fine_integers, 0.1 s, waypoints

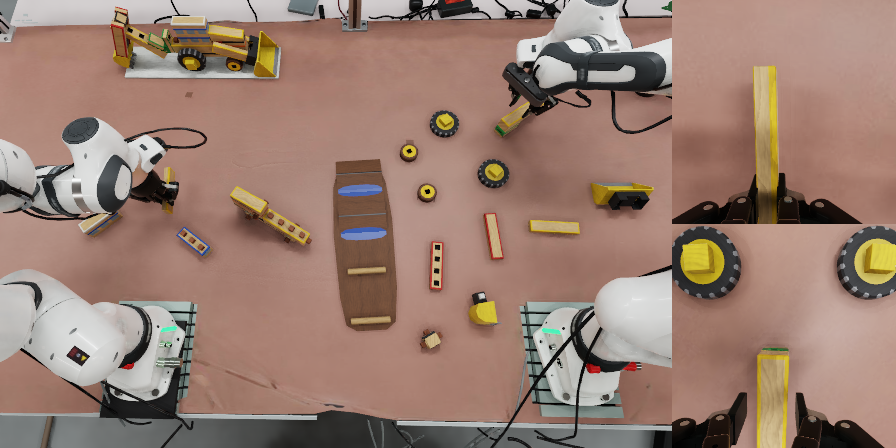R 599 -449 98, -4 4 -100, 80 59 0, 44. L 345 508 61, -1 -5 -100, 8 -100 5, 17. Camera -49 27 1057, 31 3 -95, 0 -100 -3
59891,-44917,9812,-13931,-27577,-318,4408,34473,50828,6058,30916,1247,-247,1657

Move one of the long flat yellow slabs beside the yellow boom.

59901,-44911,9818,-13918,-27622,-345,4332,37342,48263,7137,30721,1640,-723,0
